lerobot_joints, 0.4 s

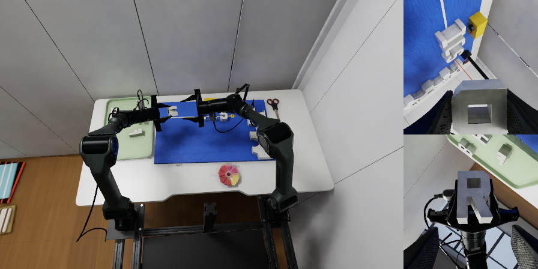R joints 22 121 -86 85 51 28, 410 54 222, 18 92 -35, -79 -7 -61, 69. L joints 0 112 -64 -88 51 -11, 437 127 175, 42 -78 -46, 79 7 61, 42. Camera -169 14 1057, 47 -3 -88, -6 -100 0
{"right_j1.pos": 22.1, "right_j2.pos": 121.1, "right_j3.pos": -85.7, "right_j4.pos": 85.0, "right_j5.pos": 51.2, "right_j6.pos": 28.4, "right_grip.pos": 69, "left_j1.pos": 0.0, "left_j2.pos": 111.5, "left_j3.pos": -64.3, "left_j4.pos": -87.9, "left_j5.pos": 51.4, "left_j6.pos": -10.9, "left_grip.pos": 42}

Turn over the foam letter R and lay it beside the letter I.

{"right_j1.pos": 24.6, "right_j2.pos": 125.7, "right_j3.pos": -91.2, "right_j4.pos": 85.3, "right_j5.pos": 50.7, "right_j6.pos": 29.3, "right_grip.pos": 70, "left_j1.pos": -0.1, "left_j2.pos": 111.5, "left_j3.pos": -64.3, "left_j4.pos": -87.9, "left_j5.pos": 51.4, "left_j6.pos": -10.9, "left_grip.pos": 21}
